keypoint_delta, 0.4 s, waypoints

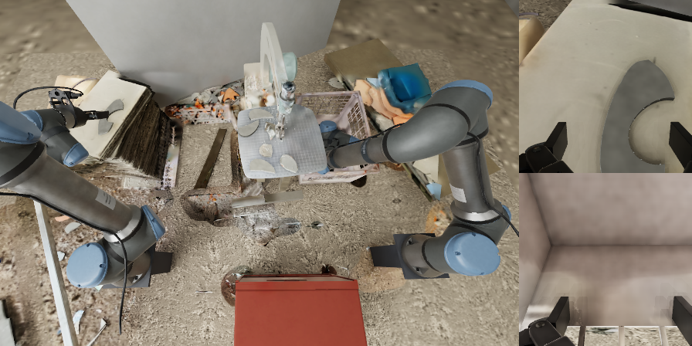R 321 1056 405, 3 88 -48, 100 0 6, 87. L -696 747 588, -2 71 70, 100 0 2, 87. Camera 1143, 1 92 38, 100 -1 0

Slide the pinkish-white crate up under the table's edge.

R496498472508500499499500503 L500500500505500500496500500
